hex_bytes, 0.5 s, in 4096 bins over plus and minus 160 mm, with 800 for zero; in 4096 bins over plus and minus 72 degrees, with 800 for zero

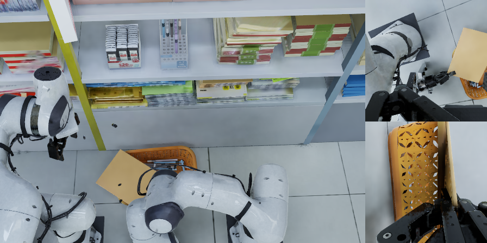R -137 1814 550, -18 -1 98, 0 -100 -1, 6. L -363 1308 591, -5 98 -17, 31 18 94, 88. Camera 1306, 0 89 47, 100 0 0

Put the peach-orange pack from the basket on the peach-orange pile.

8019067ED7D8806825FFA800800800800800800000
